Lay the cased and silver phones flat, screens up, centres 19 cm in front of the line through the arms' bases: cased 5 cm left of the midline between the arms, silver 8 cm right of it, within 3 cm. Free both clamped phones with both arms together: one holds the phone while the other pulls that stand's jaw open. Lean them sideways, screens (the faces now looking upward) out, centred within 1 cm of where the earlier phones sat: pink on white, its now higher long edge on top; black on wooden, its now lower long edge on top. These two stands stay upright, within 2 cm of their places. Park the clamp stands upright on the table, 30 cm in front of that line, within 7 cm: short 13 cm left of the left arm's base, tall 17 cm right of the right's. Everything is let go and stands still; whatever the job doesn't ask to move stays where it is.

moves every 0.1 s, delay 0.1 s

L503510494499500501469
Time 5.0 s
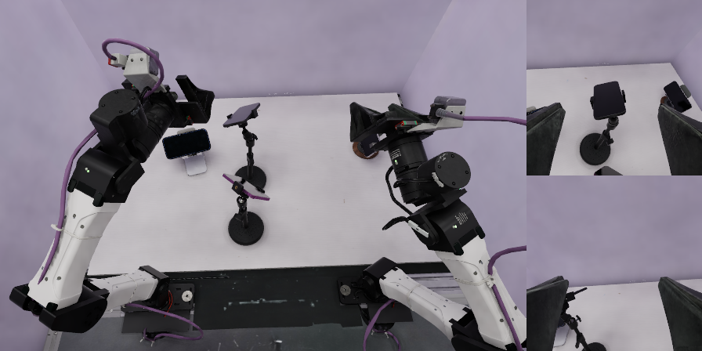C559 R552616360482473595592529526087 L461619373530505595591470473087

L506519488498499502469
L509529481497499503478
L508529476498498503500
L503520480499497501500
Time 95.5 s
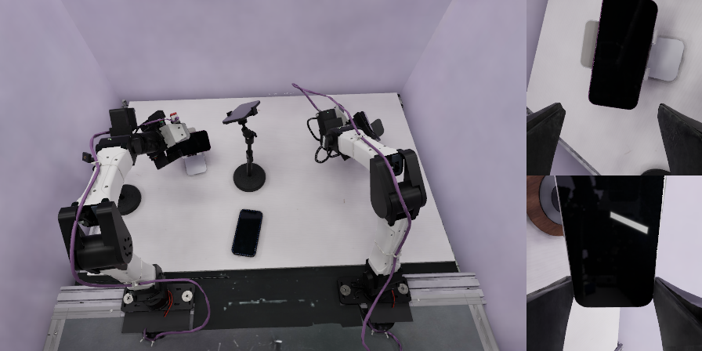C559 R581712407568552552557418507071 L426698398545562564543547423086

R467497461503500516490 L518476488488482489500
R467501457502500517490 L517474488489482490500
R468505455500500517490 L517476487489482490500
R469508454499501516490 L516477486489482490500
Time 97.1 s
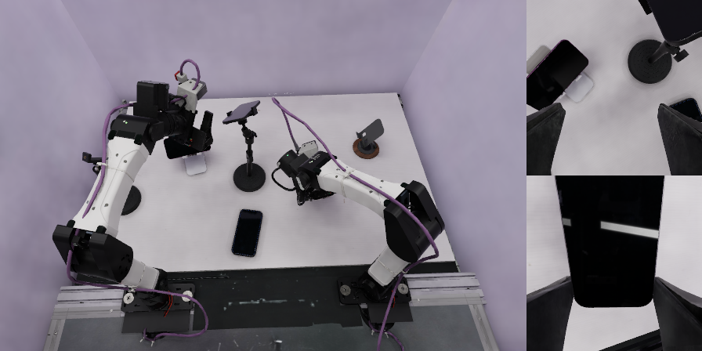C559 R541717365531581550592461507071 L454671388541564565586496450086

R474505452495502516490 L513478487492480490500
R474505452495502515490 L513481488491481490500
R473504452495502515490 L513482488491480490500
R473504453495502515490 L513482489491480489500
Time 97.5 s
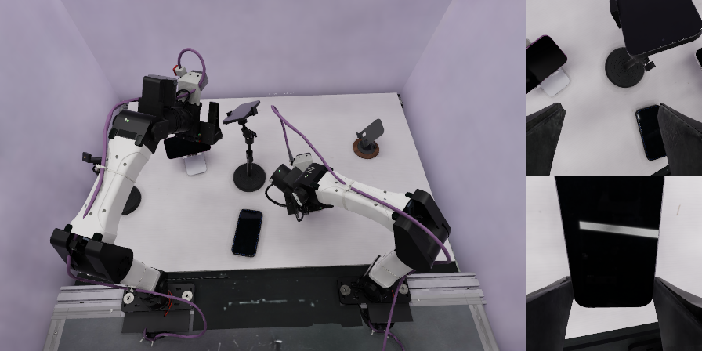C559 R531718354519585548597475507071 L461663384540563567591483462086

R475504453495503515490 L513486491491480490500
R477507453494503514490 L514489493491480490500
R479509452493503514490 L515491495491480490500
R482511455493502513490 L513492497491481490500
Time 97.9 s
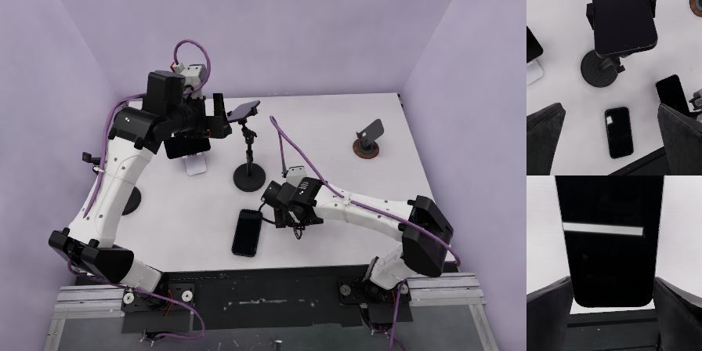C559 R521718342507588546599489507071 L468656380539562568592470474086

R489523467494502510490 L513504511493484493500
R494533479496502508490 L512514525495486496500
R498537489498502505490 L510522532496489499500
R499535492498500504490 L510522534499492500500
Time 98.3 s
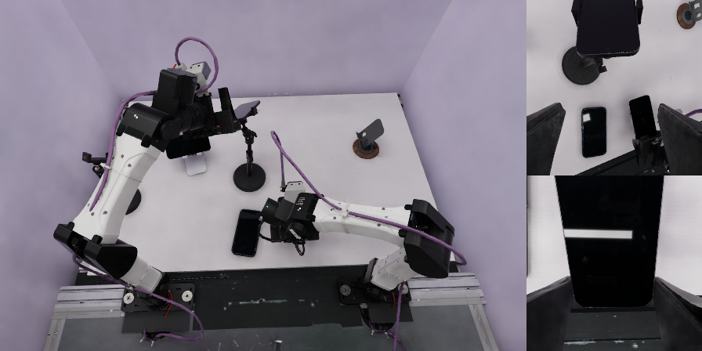C559 R518725334502591542600496505071 L473657381537564568591461486086

R496529494499499504490 L506512526502494500500
R496526494499498503490 L502503518504495500500
R498523494499498502490 L499501512503495501500
R499521494498498501490 L498503510502495501500
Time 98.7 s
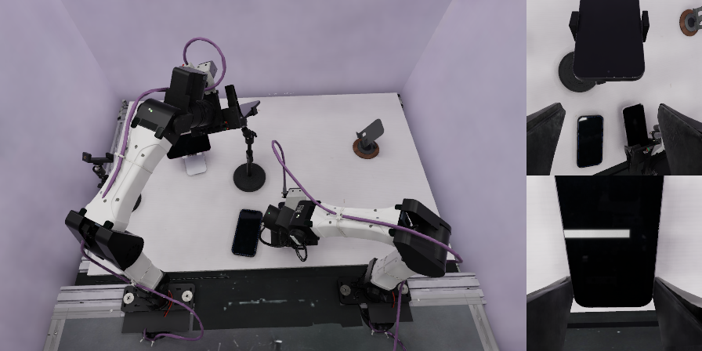C559 R518731334501591542600498503071 L475660386536564567591460489086

R501519493498498501490 L497504509501496502500
R502518493498498501490 L498504508501496501500
R503516492498498500490 L499505506
R503514492498498500490 L500505503
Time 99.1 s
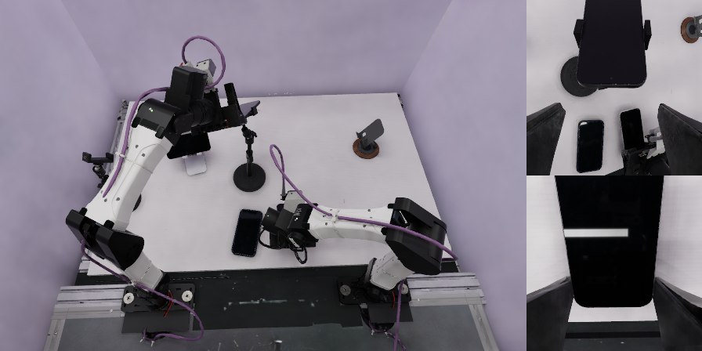C559 R517735334500590543600499503071 L475660387534563570591461491086

R503512492498498500490 L500503501
R504510492498498500490
R505509492498497499516
R505508492497497499516
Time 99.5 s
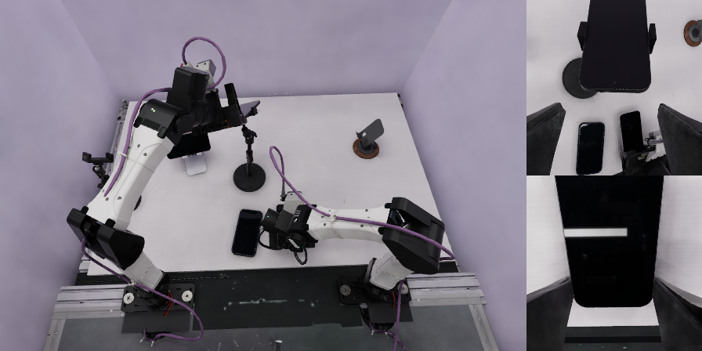C559 R517737334499590543600500503071 L475661388532563570592461493086

R506508491497497499516
R507508491497497498500
R507507491497497498500
R505505492497498499500
